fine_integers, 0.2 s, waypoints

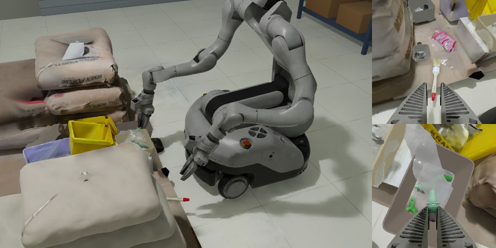R 528 -308 55, 21 -4 -98, 36 -93 12, 18. L 466 240 133, 51 -14 -85, -27 -96 0, 32. Camera 910 1481 1320, -29 -77 -56, -94 35 0
52758,-30826,5550,29877,5759,3078,1837,46621,24014,13301,29251,-3991,8360,3250

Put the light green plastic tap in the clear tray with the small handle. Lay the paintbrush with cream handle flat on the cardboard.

53059,-30625,5620,29908,5821,3151,0,46636,24005,13311,29249,-3985,8351,3384
